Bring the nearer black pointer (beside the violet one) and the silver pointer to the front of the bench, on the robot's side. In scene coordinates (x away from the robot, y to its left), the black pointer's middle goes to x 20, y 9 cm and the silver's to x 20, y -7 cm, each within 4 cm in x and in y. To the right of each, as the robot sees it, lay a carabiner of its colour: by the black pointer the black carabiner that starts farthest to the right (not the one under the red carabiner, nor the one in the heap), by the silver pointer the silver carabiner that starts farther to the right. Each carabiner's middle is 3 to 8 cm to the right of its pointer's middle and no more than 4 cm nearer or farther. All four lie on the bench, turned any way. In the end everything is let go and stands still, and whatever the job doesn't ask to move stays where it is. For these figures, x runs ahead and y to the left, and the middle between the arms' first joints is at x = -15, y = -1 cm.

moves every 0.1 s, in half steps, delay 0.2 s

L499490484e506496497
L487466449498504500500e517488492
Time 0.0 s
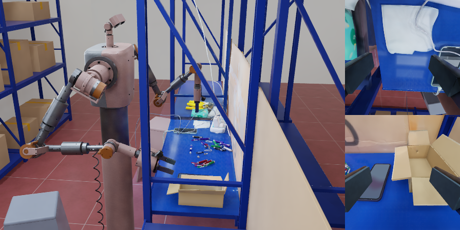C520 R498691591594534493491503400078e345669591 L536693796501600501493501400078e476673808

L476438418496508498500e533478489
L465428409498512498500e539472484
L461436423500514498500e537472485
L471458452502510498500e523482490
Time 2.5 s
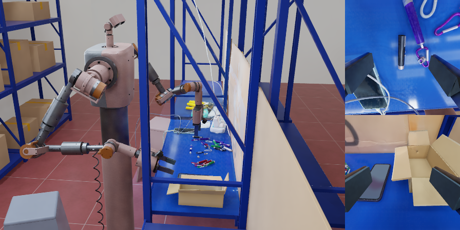C520 R498691591594534493491503400078e345669591 L533710736500600500476500403078e487665797

hold
hold
L500502500500500500460
L500504500500500500460
L500506502500500500468
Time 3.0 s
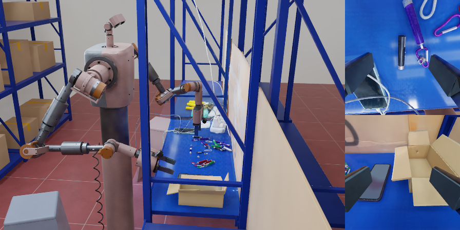C520 R498691591594534493491503400078e345669591 L534709736500600500476500403058e487664797

L500506502500500500484
L500506500500500500494
L500506498e507494507
L500506500e509492509
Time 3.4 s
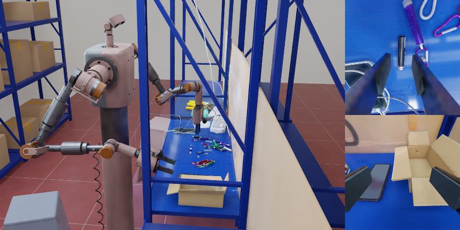C520 R498691591594534493491503400078e345669591 L534710736500600499476500403028e488664797

L498506502
L500504502
L500504500
hold
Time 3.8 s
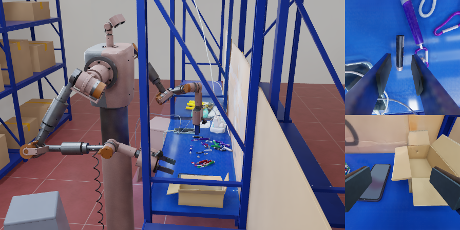C520 R498691591594534493491503400078e345669591 L533711735500600499476499403027e488664798

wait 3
L500512504
L501524506500502500500
L501520506
L500518504
